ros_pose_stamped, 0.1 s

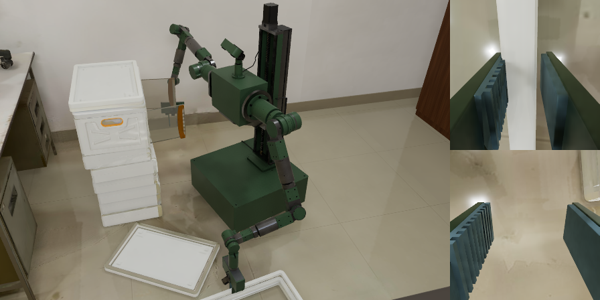R 187 -615 300, 17 31 -94, 92 -39 4, 45. L 460 558 81, -1 -1 -100, -15 -99 1, 20. Base. Head -9 49. Camera 1105 1530 1666, -43 -70 -56, -85 53 0
right_pose: {position: {x: 0.1874, y: -0.6148, z: 0.2999}, orientation: {x: -0.820, y: -0.544, z: -0.157, w: 0.082}}
right_gripper: {position: 0.0448}
left_pose: {position: {x: 0.4602, y: 0.5584, z: 0.0814}, orientation: {x: 0.997, y: -0.074, z: -0.003, w: 0.004}}
left_gripper: {position: 0.0196}
base: {forward: 0.0000, left: 0.0000, turn_left: 0.000}
head: {pan: -0.149, tilt: 0.852}

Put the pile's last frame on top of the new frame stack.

right_pose: {position: {x: 0.1874, y: -0.6148, z: 0.3001}, orientation: {x: -0.820, y: -0.545, z: -0.158, w: 0.082}}
right_gripper: {position: 0.0434}
left_pose: {position: {x: 0.4609, y: 0.5588, z: 0.0789}, orientation: {x: 0.997, y: -0.074, z: -0.002, w: 0.004}}
left_gripper: {position: 0.0000}
